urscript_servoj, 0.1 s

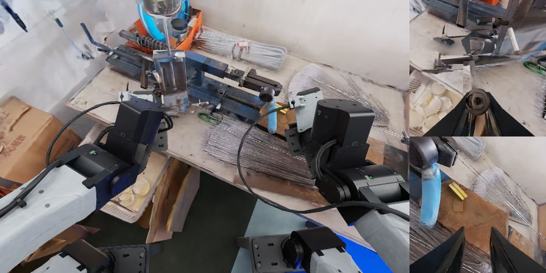R joints 4 49 30 -19 23 -20, 281 -273 111, 75 -33 -57, -1 -87 49, 31. L joints -32 71 37 -13 -24 -23, 312 116 72, 74 1 -67, 2 -100 0, 20. Camera 57 5 508, 45 -6 -89, -6 -100 3
servoj([0.0769, 0.8489, 0.5206, -0.3390, 0.3932, -0.3426]) # right
rq_move(173) # right
servoj([-0.5570, 1.2360, 0.6398, -0.2233, -0.4110, -0.4071]) # left
rq_move(204) # left

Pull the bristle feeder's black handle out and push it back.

servoj([-0.1416, 0.9671, 1.0573, -0.8941, 0.0653, -0.2773]) # right
rq_move(70) # right
servoj([-0.4323, 1.1563, 0.5852, -0.2155, -0.3298, -0.3124]) # left
rq_move(218) # left
